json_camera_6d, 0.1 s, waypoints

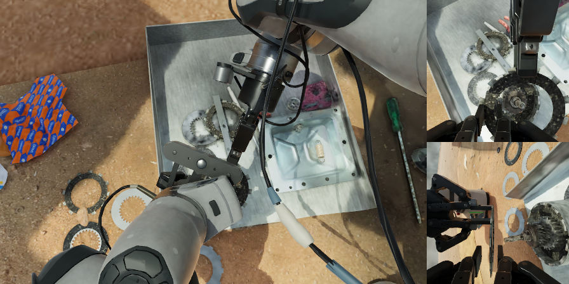R 39 36 600, -36 91 19, 12 -16 98, 25. L -27 79 604, 12 -15 98, 92 39 -6, 21. Camera 784, 0 -37 -93
{"right": {"position": [0.039, 0.036, 0.600], "rotation": [-0.925, -0.377, 0.051, 0.118, -0.157, 0.981], "gripper": 0.025}, "left": {"position": [-0.027, 0.079, 0.604], "rotation": [0.371, -0.911, -0.183, 0.921, 0.386, -0.055], "gripper": 0.021}}

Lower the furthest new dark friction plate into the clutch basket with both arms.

{"right": {"position": [0.037, 0.045, 0.602], "rotation": [-0.925, -0.378, 0.051, 0.117, -0.156, 0.981], "gripper": 0.025}, "left": {"position": [-0.026, 0.080, 0.604], "rotation": [0.371, -0.912, -0.176, 0.921, 0.386, -0.057], "gripper": 0.000}}
